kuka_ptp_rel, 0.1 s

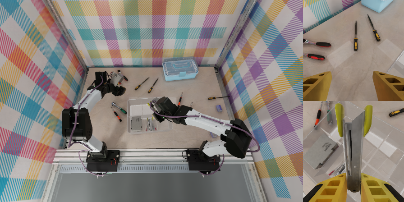R joints 54 78 53 -26 2 10, 225 -20 147, 41 48 -78, 69 -72 -8, 16. L joints -2 92 63 -18 27 28, 423 215 162, 60 -47 -65, -64 -77 -3, 59. Camera -162 6 950, 51 0 -86, 0 -100 -1

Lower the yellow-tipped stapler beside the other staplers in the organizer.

R: PTP_REL {A1 1.81, A2 4.31, A3 5.10, A4 -5.53, A5 -2.03, A6 7.42}
R: GRIP(1.3)
L: PTP_REL {A1 0.89, A2 3.52, A3 5.10, A4 -4.62, A5 -3.70, A6 -2.25}
L: GRIP(66.9)
